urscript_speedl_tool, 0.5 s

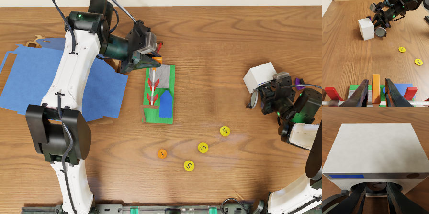R 350 845 358, -28 48 83, 95 1 31, 26. L -12 658 357, 88 47 -5, -6 0 -100, 22. Camera 883, 0 95 32, 100 0 0

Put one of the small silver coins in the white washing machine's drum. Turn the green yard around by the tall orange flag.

speedl(in_tool([-0.001, 0.000, 0.000, 0.00, 0.00, 0.00]), a=5) # right
rq_move(171) # right
speedl(in_tool([0.000, 0.000, 0.000, -0.01, 0.00, 0.00]), a=5) # left
rq_move(62) # left
